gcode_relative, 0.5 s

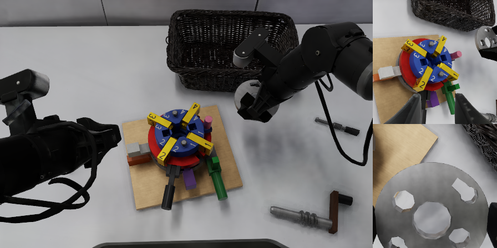R 361 -133 149, 25 25 -93, 76 -64 3, 86. L 213 115 279, 59 -46 -66, -10 -85 51, 24. Camera -9 9 698, 50 -1 -87, -1 -100 1

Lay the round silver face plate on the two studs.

T1 G91 G1 X-13.2 Y52.6 Z25.1 A0.2 B-0.4 C7.9 S45.2
T2 G91 G1 X0.0 Y0.0 Z0.0 A0.0 B0.0 C0.0 S24.7
